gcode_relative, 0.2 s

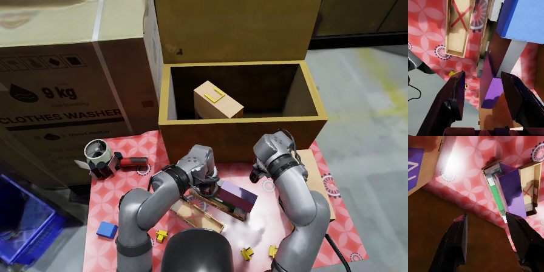R 311 -159 222, 3 7 -100, -61 79 3, 48. L 284 -12 196, -3 -13 -99, 95 -33 1, 45. Camera 3 0 899, 55 1 -83, 0 -100 0

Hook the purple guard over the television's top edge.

T1 G91 G1 X-2.4 Y17.7 Z-0.1 A-0.9 B0.3 C4.7 S49.0
T2 G91 G1 X-12.8 Y19.5 Z-5.6 A1.7 B-2.2 C2.7 S46.1
